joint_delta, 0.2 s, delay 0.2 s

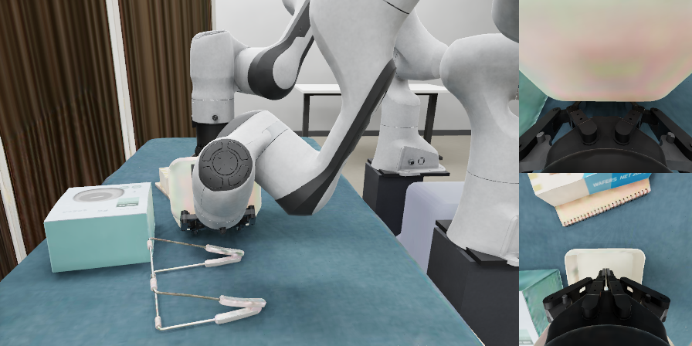R joints 34 35 0 -102 -1 138 70, 546 119 67, 1 0 -100, -99 -16 -1, 2. L joints 55 46 -45 -125 -36 147 86, 538 200 14, 12 -76 -64, -99 -16 1, 81. Camera 467 909 360, -2 -95 -31, -100 2 0

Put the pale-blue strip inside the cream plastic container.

R504526500515499512506498
